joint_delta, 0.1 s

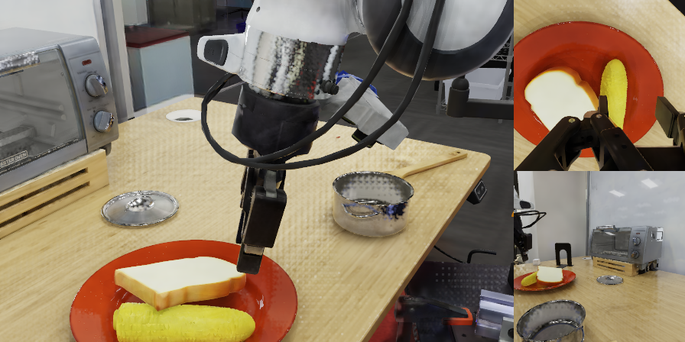R joints 4 -21 2 -165 6 156 -7, 392 46 121, 18 5 -98, -15 99 2, 51. Camera 333 526 420, 10 -91 -40, -99 -11 0

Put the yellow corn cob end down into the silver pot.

R488579510508485575511499
